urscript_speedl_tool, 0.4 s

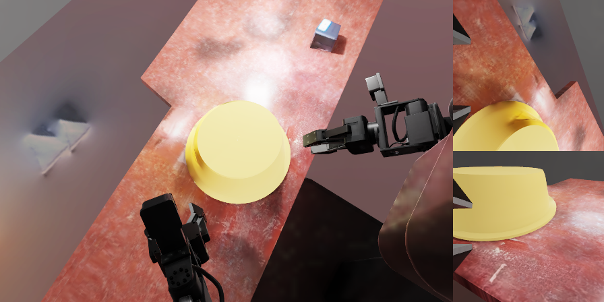R 195 659 279, -84 55 4, 55 84 -1, 41. L -100 610 107, -26 71 66, 93 0 37, 67. Camera 711, 0 93 37, 100 0 0

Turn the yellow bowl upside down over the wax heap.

speedl(in_tool([-0.001, -0.041, -0.079, -0.17, 0.00, 0.01]), a=5) # right
rq_move(87) # right
speedl(in_tool([0.000, 0.000, 0.000, 0.00, 0.00, 0.00]), a=5) # left
rq_move(93) # left
